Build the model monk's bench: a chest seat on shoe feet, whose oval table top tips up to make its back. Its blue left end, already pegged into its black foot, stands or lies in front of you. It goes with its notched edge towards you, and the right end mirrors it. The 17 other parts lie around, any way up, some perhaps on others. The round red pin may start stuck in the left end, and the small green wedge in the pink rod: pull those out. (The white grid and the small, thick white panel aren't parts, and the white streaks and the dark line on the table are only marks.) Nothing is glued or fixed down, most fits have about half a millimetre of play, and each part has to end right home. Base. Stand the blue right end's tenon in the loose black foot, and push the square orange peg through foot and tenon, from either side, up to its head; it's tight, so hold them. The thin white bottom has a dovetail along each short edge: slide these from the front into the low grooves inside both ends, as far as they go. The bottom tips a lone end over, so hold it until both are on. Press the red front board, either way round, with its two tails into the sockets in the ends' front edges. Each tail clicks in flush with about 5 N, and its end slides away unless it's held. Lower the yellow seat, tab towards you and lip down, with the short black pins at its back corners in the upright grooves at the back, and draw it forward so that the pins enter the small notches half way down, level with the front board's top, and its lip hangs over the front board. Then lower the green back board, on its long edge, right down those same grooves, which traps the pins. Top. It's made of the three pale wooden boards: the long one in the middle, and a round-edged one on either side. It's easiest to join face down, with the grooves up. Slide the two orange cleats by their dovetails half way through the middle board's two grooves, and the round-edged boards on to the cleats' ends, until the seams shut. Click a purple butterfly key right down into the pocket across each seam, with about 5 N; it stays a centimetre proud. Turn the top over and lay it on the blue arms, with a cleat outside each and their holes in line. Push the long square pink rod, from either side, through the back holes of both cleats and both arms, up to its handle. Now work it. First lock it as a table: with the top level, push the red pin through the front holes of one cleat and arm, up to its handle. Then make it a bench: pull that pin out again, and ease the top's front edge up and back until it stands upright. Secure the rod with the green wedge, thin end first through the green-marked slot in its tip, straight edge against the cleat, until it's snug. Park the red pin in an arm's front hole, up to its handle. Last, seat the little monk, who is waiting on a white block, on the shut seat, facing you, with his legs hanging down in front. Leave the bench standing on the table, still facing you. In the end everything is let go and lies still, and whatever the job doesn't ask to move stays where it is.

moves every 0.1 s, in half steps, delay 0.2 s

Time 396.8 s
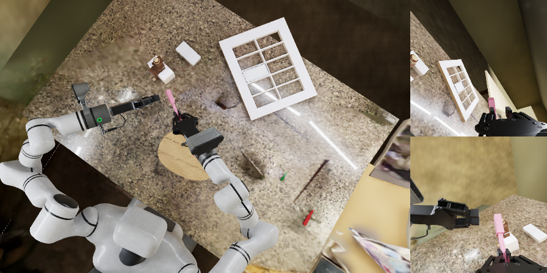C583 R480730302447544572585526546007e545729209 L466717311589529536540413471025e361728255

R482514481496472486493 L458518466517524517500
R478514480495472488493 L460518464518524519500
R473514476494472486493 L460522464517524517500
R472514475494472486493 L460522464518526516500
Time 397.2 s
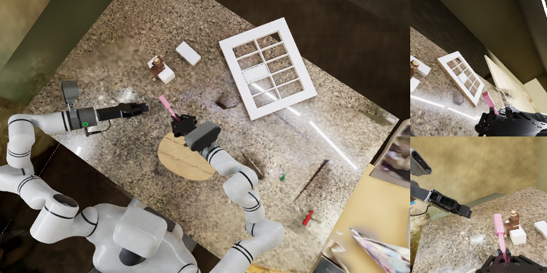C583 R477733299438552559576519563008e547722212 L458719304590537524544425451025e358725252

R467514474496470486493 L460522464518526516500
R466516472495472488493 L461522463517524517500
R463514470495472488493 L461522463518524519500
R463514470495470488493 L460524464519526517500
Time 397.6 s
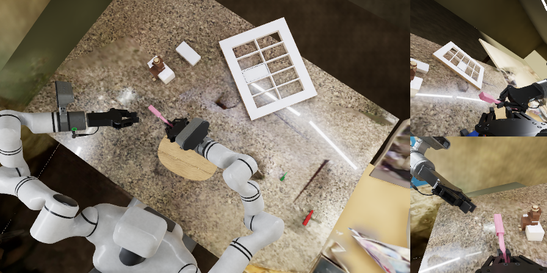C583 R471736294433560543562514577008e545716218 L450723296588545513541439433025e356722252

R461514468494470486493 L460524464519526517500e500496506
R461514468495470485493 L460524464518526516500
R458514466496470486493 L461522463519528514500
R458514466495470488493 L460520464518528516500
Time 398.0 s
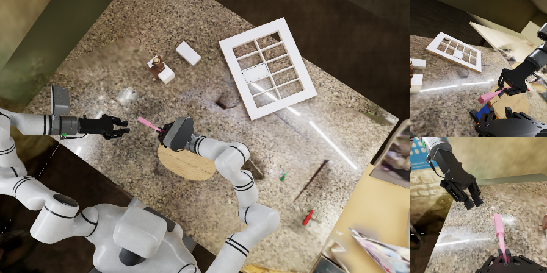C583 R464739288432568527546511588008e540710224 L442728289584554504534455417025e355720252

R458514466495470488493 L460522464519526517500
R457512467495470488493 L458522466519526517500
R460510467496472486493 L461522465518526516500
R463508470497476489493 L466518472515522513500
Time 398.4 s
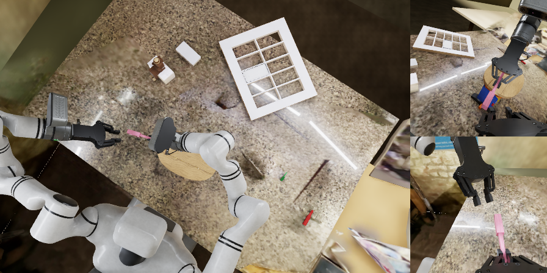C583 R456742281435575510526510596008e531704230 L434733281577564497520471406025e354718252

R470506476497480492493 L473516479512516511500e484478485
R476504482498486493493 L479512484508512509500e482474481
R479502484500488494493 L482510487505510507500
R484502485498490496493 L487508488506508505500
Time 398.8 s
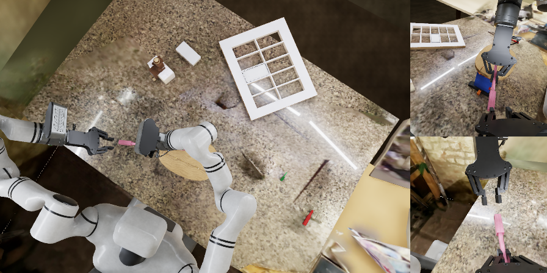C583 R449743276440580499512511599008e522698233 L428736276571570493508483402025e352715251

R487502488498492496493 L488506489504506504500e489482485
R488502489498492496493 L490506491504508504500e485478484
R488502489498492496493 L488506492503506505500
R490502491500492497493 L488506492503506505500
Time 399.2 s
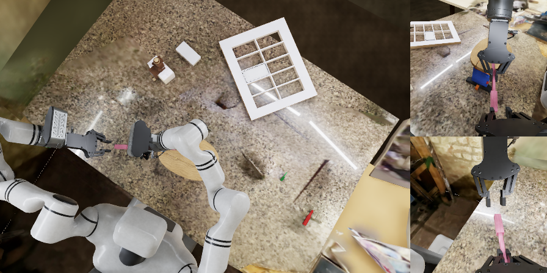C583 R446743273442581494505511599008e518696235 L425737274568573492502487401025e350712249

R491500492499494499493 L491506492503506503500
R494500495 L494502495e492488488
Le494488489
hold
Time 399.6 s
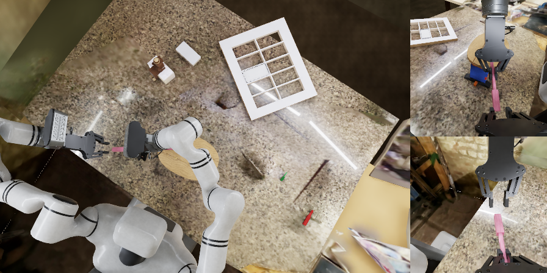C583 R444744272444582491501511599008e514694235 L423738273566575491499489401025e349710248

hold
hold
L504506498
L508510500
L507508498
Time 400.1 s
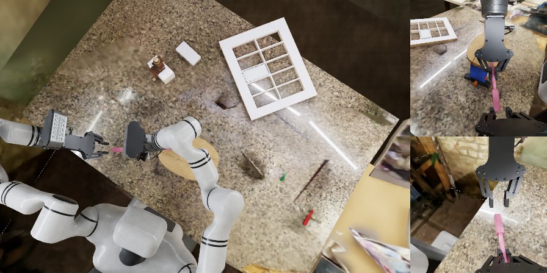C583 R444744272444582491501511599008e514694235 L423738273566575491499489401025e348709246

L508506500
L510510498500500503500e497494497
L508508500e496492496
L506508500
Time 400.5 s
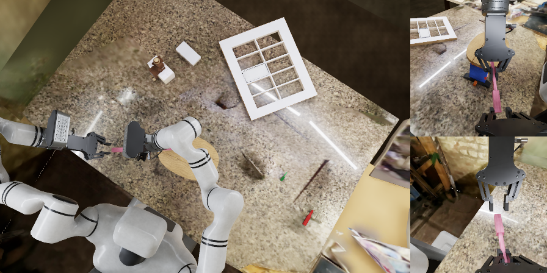C583 R444744272444582491501512599008e514694235 L425740273565575491499489401025e349710246

L507510498
L506506500
L506506500
L508510500
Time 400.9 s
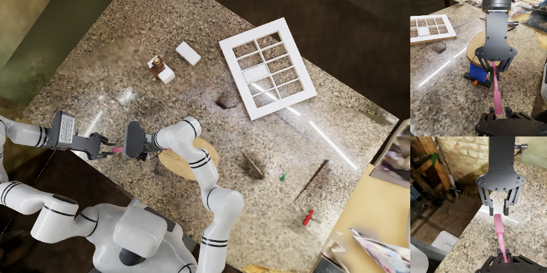C583 R444744272444582491501512599008e514694235 L426742273564576491499489401025e348709246

L510510498
L510508498
L511510499
L508508500
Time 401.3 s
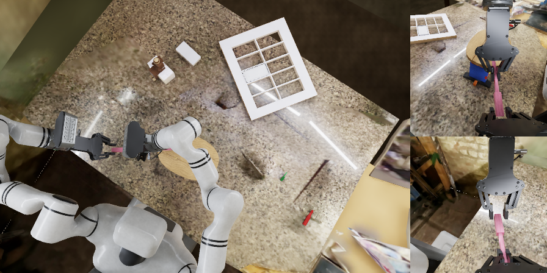C583 R444744272444582491501512599008e514694235 L427743272564576491499489401025e349710246

L508508500
L510510498
L510508498
L506504500
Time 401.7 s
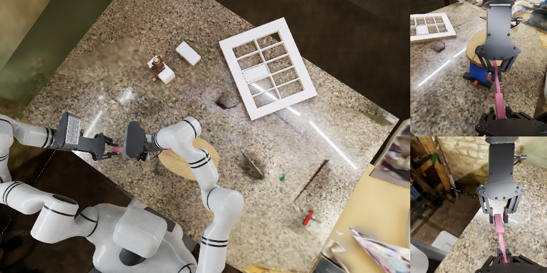C583 R444744272444582491501512599008e514694235 L429745272564576491499489401025e349712246

hold
hold
hold
L501500501500500500474
L501500501500500500474
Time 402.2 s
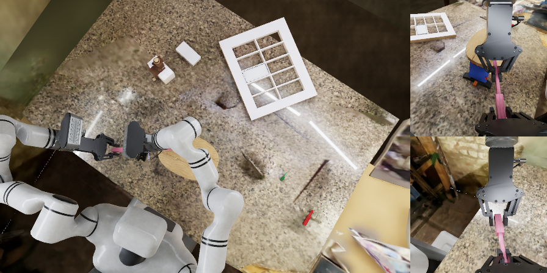C583 R444744272444582491501512599008e514694235 L430746272564576491499489401025e349712246

L500500500500500500486
L500500500500500500487
L501500501500500500487
L501500501501500499487
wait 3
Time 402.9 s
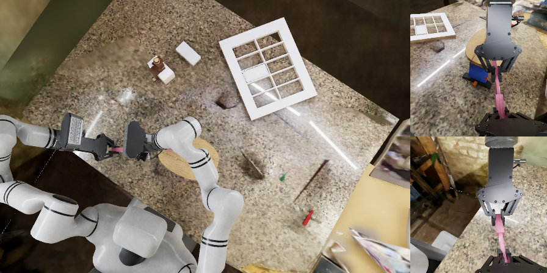C583 R444744272444582491501512599008e514694235 L430746272565576491499489401013e349713246

hold
R500500500500500500514
R500500500500500500513
R500500500500500500510
hold
